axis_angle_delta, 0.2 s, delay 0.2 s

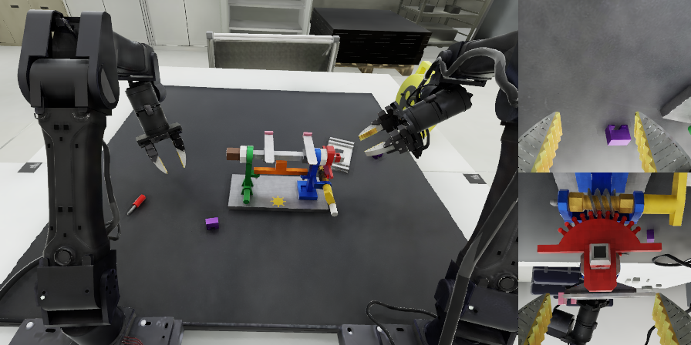R 362 -209 175, 1 79 -62, -100 -1 -2, 53. L 363 244 85, -27 -32 -91, 50 -85 15, 39. Camera -155 38 522, 76 -1 -65, 2 -100 4

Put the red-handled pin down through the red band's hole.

right position: 0.0 -0.5 -0.3; rotation: -0.98 0.09 -0.15 0.8; gripper: 5.4
left position: -0.3 3.8 -1.6; rotation: 0.27 0.04 -0.96 22.5; gripper: 4.0
